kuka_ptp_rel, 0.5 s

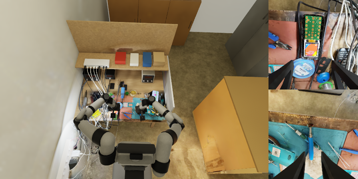R joints -38 29 -50 -88 -48 -56 -81, 401 -46 82, -8 -1 -100, -14 99 1, 25. L joints -51 45 -62 -85 -54 -53 -54, 415 196 92, -1 0 -100, -5 100 0, 60. Camera -110 21 1369, 51 0 -86, 5 -100 3

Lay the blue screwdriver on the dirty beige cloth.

R: PTP_REL {A1 -0.41, A2 -0.06, A3 -0.34, A4 0.14, A5 0.14, A6 0.41, A7 0.30}
R: GRIP(25.7)
L: PTP_REL {A1 1.62, A2 -2.03, A3 1.25, A4 2.19, A5 -5.06, A6 -1.90, A7 2.59}
L: GRIP(60.3)
